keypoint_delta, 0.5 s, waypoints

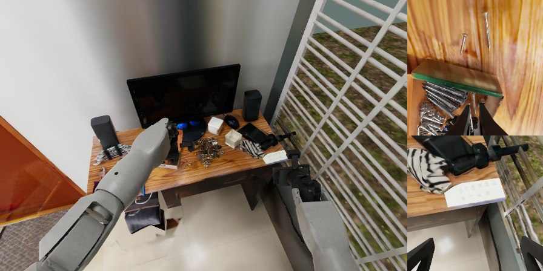R 340 734 423, 6 63 77, 99 -12 2, 89. L -144 781 497, -1 100 -1, 15 -1 -99, 9. Base. Camera 826, 0 77 63, 100 0 0

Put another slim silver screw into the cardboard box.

L550488500508500494497499510 B500500500
